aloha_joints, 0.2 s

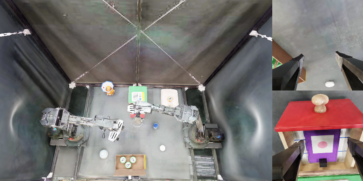R joints -17 27 -11 -6 71 -106, 170 -2 95, 12 3 -99, -1 100 3, 64. L joints 0 -3 31 -4 52 -156, -19 115 119, -8 -19 -98, 92 -38 0, 49. Camera -212 17 1258, 43 -1 -90, 1 -100 1
[0.005, -0.056, 0.544, -0.073, 0.907, -2.729, 0.66, -0.297, 0.474, -0.190, -0.110, 1.231, -1.853, 0.87]

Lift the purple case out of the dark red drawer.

[0.005, -0.056, 0.544, -0.073, 0.907, -2.729, 0.68, -0.298, 0.492, -0.177, -0.110, 1.228, -1.853, 0.87]
